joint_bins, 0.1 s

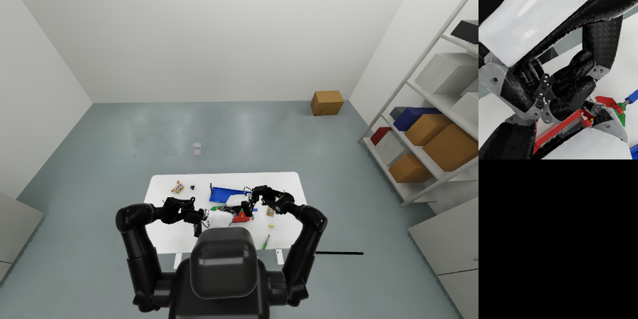R joints 93 -30 -13 82 -68 15 33, 331 -12 190, -53 38 -76, 53 85 6, 33, tips 0 122 194, 0 174 211, -15 121 160, -37 126 155, -59 132 151. L joints -120 25 42 -102 134 32 -3, 323 -3 178, 44 -22 -87, -53 -85 -5, 16, tips 6 109 200, 7 161 212, 18 115 159, 40 119 155, 62 123 151. Camera -51 -45 1141, 63 -3 -77, -3 -100 2

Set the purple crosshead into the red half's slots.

128 128 128 128 128 128 128 0 128 133 126 127 123 128 128 128 128 128 128 128 128 128 128 128 128 128 128 128 128 127 0 128 128 128 128 128 128 128 128 128 128 128 128 128 128 128
